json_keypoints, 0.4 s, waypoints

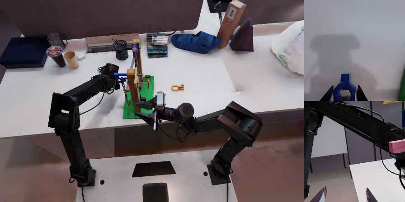R 207 49 233, 14 95 27, 99 -11 -12, 39. L 464 204 63, 55 14 -82, 25 -97 0, 22. Camera -145 8 863, 52 -3 -85, -8 -100 -2
{"right": {"points": [191.0, -65.2, 200.8, 178.0, 52.3, 236.9, 236.6, 46.0, 229.8]}, "left": {"points": [398.3, 186.6, 161.4, 469.5, 183.3, 62.7, 459.1, 223.7, 62.6]}}

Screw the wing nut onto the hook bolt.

{"right": {"points": [213.5, -116.3, 225.8, 183.0, 5.4, 223.1, 256.6, 1.5, 221.9]}, "left": {"points": [342.9, 229.5, 229.7, 418.3, 226.0, 135.9, 412.8, 245.1, 133.0]}}
